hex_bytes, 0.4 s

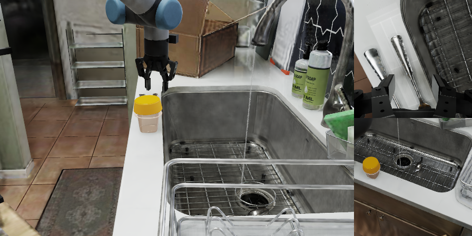R -66 350 1052, -2 100 2, 94 3 -33, 47. Camera 648, 0 40 92, 100 0 0

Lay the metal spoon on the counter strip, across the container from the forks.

8027FB8047F28027F5722
